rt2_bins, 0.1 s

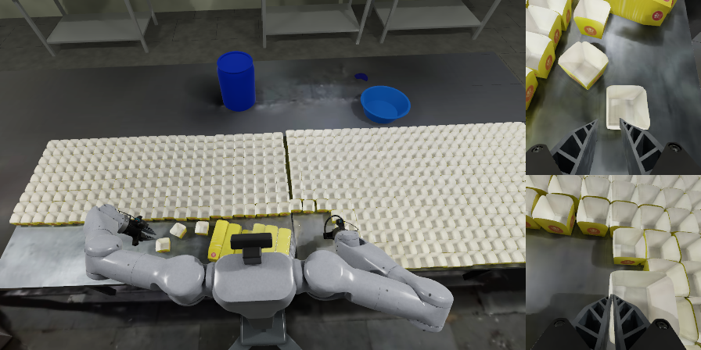R 281 -366 99, 56 -10 -82, -1 -99 12, 0. L 294 488 82, -2 -54 -84, -98 -14 11, 22. Camera -189 -34 1304, 55 0 -84, -4 -100 -2

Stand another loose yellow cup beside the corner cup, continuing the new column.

0 131 128 125 128 128 128 255 128 127 126 128 128 128 186
